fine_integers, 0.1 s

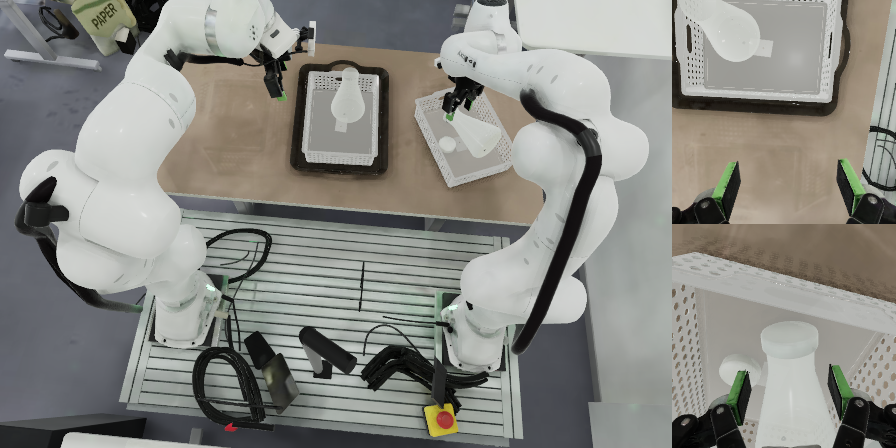R 570 -332 62, -19 -4 -98, 64 -76 -9, 68. L 461 163 263, 3 -20 -98, -99 -12 0, 82. Camera -240 -9 1137, 37 1 -93, 8 -100 2
57025,-33230,6185,-29041,-10782,3031,6755,46073,16330,26270,22410,-19940,2318,8180

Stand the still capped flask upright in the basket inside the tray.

56665,-33436,3256,-29121,-10757,3025,6436,46082,16331,26274,22411,-19935,2321,8180
